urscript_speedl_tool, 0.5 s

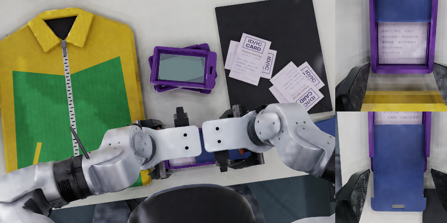R 101 966 94, -41 91 -7, -13 1 99, 68. L 1 969 80, 35 94 5, 13 0 -99, 66. Camera 987, 0 99 15, 100 0 0

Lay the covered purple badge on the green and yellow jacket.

speedl(in_tool([-0.056, 0.000, -0.037, -0.02, -0.07, -0.01]), a=5) # right
rq_move(45) # right
speedl(in_tool([0.000, 0.000, 0.000, 0.00, 0.00, 0.00]), a=5) # left
rq_move(94) # left
